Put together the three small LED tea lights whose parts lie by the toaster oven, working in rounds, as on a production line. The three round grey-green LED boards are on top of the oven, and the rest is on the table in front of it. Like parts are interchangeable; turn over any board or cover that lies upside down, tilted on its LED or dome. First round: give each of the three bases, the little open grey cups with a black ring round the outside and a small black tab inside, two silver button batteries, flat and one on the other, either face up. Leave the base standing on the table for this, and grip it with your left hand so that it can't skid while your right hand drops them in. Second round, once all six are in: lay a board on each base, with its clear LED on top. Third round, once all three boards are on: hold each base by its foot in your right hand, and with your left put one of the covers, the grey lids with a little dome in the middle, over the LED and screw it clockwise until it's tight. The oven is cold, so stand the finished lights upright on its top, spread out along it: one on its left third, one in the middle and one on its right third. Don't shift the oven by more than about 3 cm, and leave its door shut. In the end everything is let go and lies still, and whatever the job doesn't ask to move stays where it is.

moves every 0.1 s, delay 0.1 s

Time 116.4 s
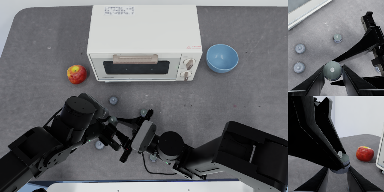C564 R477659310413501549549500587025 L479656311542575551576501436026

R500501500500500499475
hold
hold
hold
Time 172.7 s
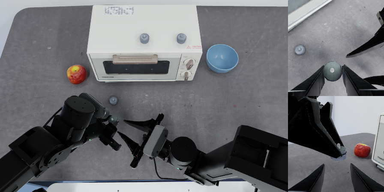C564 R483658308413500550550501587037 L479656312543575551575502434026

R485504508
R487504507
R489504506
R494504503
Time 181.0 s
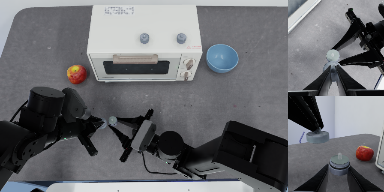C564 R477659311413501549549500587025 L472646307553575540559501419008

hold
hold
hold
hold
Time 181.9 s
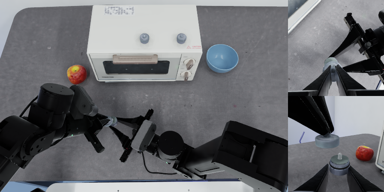C564 R477659311413501549549500587025 L477647310553575539559500419008

L506508506
L502510503
L501511502
L500507502
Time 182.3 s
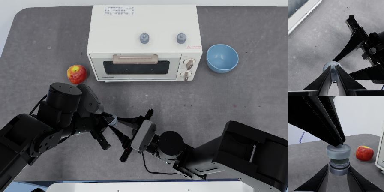C564 R477659311413501549549500587025 L479650311554575540559500419008

L500503501
hold
hold
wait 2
L500500501501499501514
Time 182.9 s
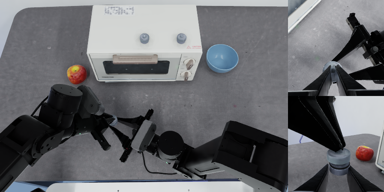C564 R477659311413501549549500587025 L479651311554574540559500419008

L500500501501499501513
L500500501500500500509
hold
hold
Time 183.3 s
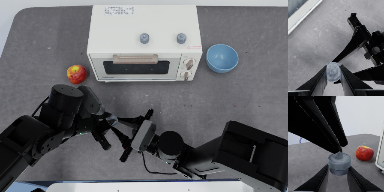C564 R477659311413501549549500587025 L479651312553575541560501420019

hold
L501495499498499500500
L501491499497498501500
L500493500489491502505
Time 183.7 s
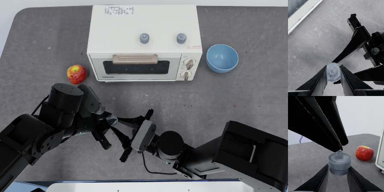C564 R477659311413501549549500587025 L479650312553575540560500420019

L498499499481484505505
L496504498473476508508
L495505497469470511506
L494506496470466515509
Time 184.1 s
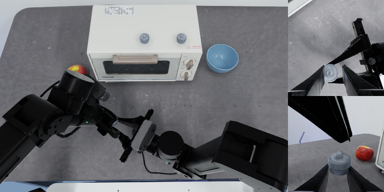C564 R477659311413501549549500587025 L480648312539588527579484441028

L493507495471464518506
L492506495476464520508
L491505495480466522506
L491503495486474518506
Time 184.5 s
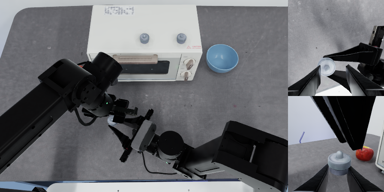C564 R477659311413501549549500587025 L480650311511599507598490484039

L491503496491481515500
L492501497496490509500
L494501498499496505500
L494500499500499504500
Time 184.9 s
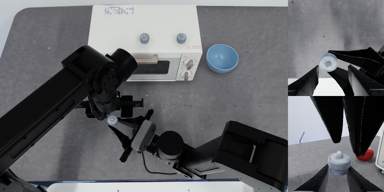C564 R477659311413501549549500587025 L479650311501600500600499500042

L495500499500500503500
L495500499500500503500
L495501499500500503500
L496501500
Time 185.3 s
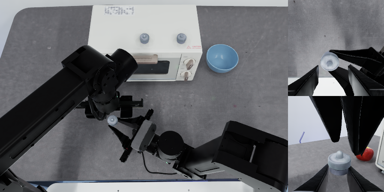C564 R477659311413501549549500587025 L479650311500600500600500500042

L498500500
hold
hold
hold
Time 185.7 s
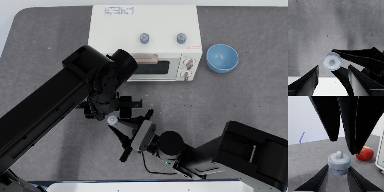C564 R477659311413501549549500587025 L478650310498600500600502500042

hold
L500507500
L500514499
L500514500
L501510501
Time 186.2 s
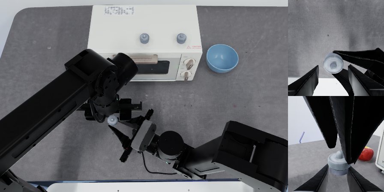C564 R477659311413501549549500587025 L478654310497600499600503500042

L501505502
L501502502
hold
hold
